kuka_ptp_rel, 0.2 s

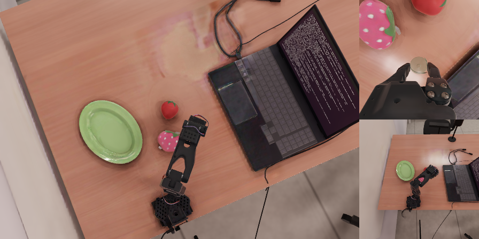R joints 46 -2 9 73 -2, 155 -163 76, 12 -13 -98, 63 -76 18, 24. Camera -96 15 1587, 19 -9 -98, -44 -90 0

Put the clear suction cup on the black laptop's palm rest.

PTP_REL {A1 12.19, A2 8.66, A3 -10.07, A4 -1.16, A5 -3.47}
GRIP(20.4)
